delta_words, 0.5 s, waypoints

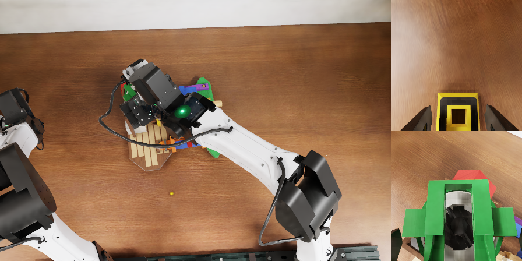R -127 708 377, -45 71 54, 77 0 63, 94. L -518 844 316, -70 71 13, 18 -1 98, 45. Camera 914, 0 93 37, 100 0 0

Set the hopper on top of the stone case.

R up 3 tipaway 0 open 1 L left 1 away 1 tipaway 0 close 45
